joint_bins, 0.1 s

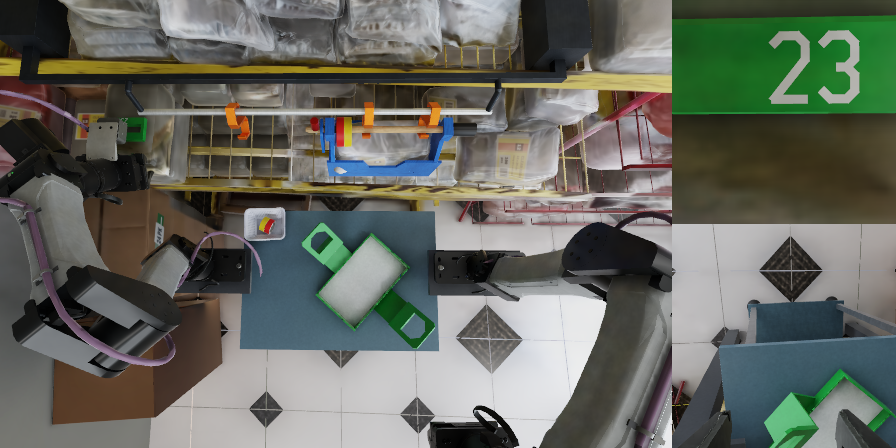R joints 150 85 88 -80 0 -29, -252 -166 235, -19 11 -98, 2 99 11, 43. L joints 41 63 42 -51 15 37, 198 423 113, 40 0 -92, 2 -100 1, 61. Camera 0 -4 775, 13 2 -99, 1 -100 -2

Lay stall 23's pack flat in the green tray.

128 128 128 128 128 128 126 134 124 130 120 131 134 57
